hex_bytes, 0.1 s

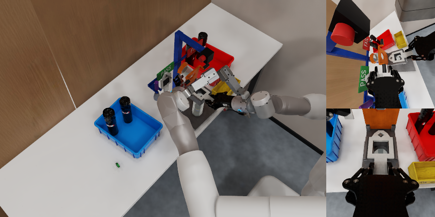R 191 1019 708, -55 64 54, 70 0 72, 26. L 86 936 726, 20 58 79, 59 57 -57, 45. Camera 1183, 0 84 55, 100 0 0

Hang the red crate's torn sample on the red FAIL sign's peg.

800800800800800800FFF7FB7FD7A98008008005FF
